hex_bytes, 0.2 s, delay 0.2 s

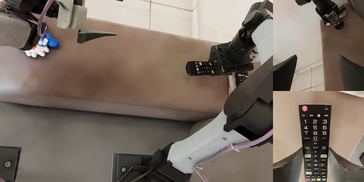R 440 638 290, 30 95 -1, 16 -6 -99, 44. L 89 501 326, 99 -8 -13, -6 58 -81, 75. Camera 868, 26 92 28, 96 -27 0

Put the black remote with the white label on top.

89E83F8168967EA638FFF80080080080080080025A
